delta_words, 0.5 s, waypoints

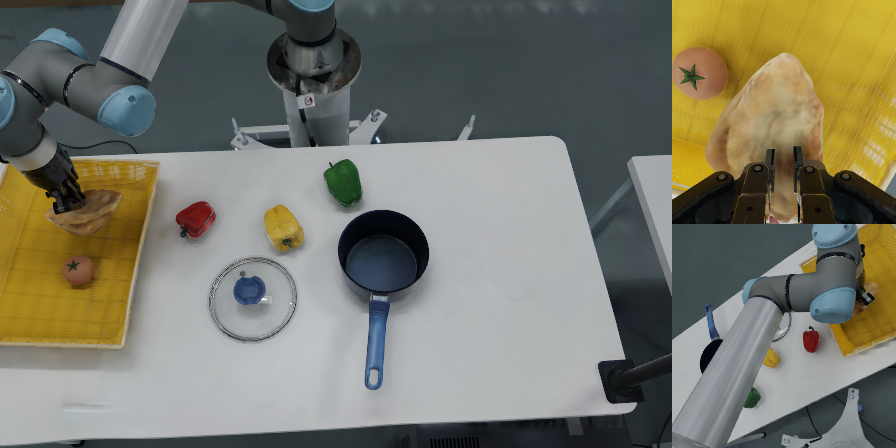R -497 885 483, 0 100 -1, -28 1 96, 15. Camera 1011, -1 90 44, 100 1 0

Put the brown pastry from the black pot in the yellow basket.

R left 16 down 3 away 12 tipaway 0 close 15
